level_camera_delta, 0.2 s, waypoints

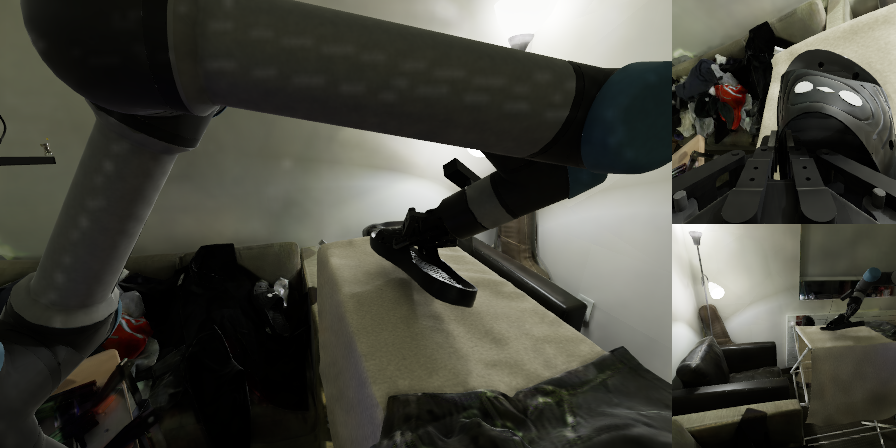R 126 220 520, -61 59 53, 78 54 31, 6. Camera 447, -1 33 95, 100 3 0

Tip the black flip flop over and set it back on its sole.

R509475513486514527494
